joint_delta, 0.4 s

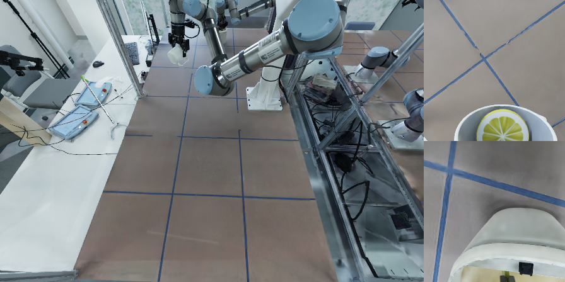R joints 73 -111 97 -74 116 -90, 332 -886 108, -9 -31 -95, 95 25 -17, 4. L joints -52 -162 -86 -53 -116 79, 604 70 411, 9 12 -99, -81 59 0, 81. Camera 378 1118 1024, 2 -56 -83, -100 -3 0

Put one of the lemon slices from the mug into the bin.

R497504485515504504496 L500500500500500500486
